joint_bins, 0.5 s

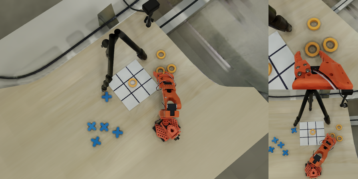R joints 39 -11 53 9 91, 190 -142 32, 50 -39 -77, -63 -78 -1, 44. Camera -36 199 1166, 21 -16 -96, -62 -78 0

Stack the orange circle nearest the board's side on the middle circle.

128 127 128 128 128 101
